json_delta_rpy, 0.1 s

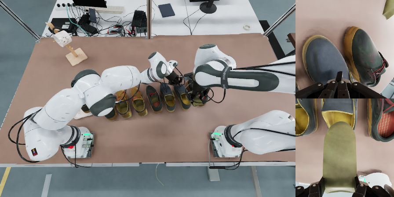R 205 -293 206, -43 -13 -89, 27 -96 1, 54. L 384 -236 87, -23 -67 -71, 5 -74 67, 0. Camera -48 16 931, 35 1 -94, 0 -100 -1

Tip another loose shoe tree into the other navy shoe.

{"right": {"position": {"x": 0.5, "y": -0.5, "z": 0.1}, "rotation": {"roll": -0.1, "pitch": 0.2, "yaw": -0.2}, "grip": 0.17}}
